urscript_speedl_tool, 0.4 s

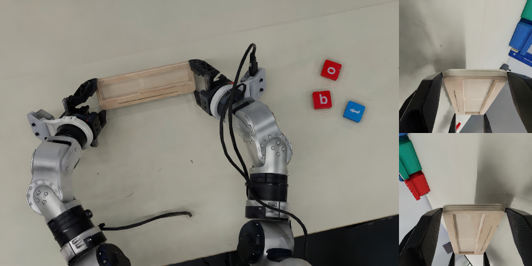R -7 963 340, -52 58 63, 13 78 -61, 62. L -180 960 303, 24 57 79, -12 -79 60, 62. Camera 1013, 0 97 24, 100 0 0

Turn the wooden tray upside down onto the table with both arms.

speedl(in_tool([0.004, 0.003, -0.026, 0.64, -0.15, -0.30]), a=5) # right
rq_move(127) # right
speedl(in_tool([-0.018, -0.005, -0.018, -0.63, -0.15, 0.30]), a=5) # left
rq_move(127) # left
